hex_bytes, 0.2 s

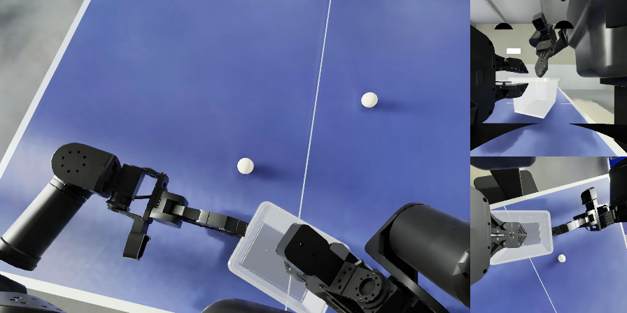R 108 610 26, -28 93 22, 59 -1 81, 0. L 10 628 82, 96 0 -26, 0 100 -1, 29. Camera 752, 0 94 35, 100 0 0

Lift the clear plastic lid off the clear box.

81E7FD7C07F18267E4FFF7F68017E9800800800BC8
